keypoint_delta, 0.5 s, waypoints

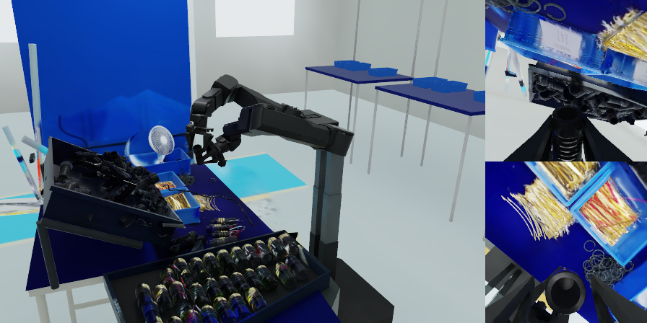R -189 569 1722, -12 97 -20, -94 -4 35, 60. L -183 633 1751, -80 41 -43, 55 26 -79, 29. Base. Camera 777, 0 34 94, 100 0 0

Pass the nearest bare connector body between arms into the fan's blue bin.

R499506500484499506517501494 L500498501496495503503499494 B500500500
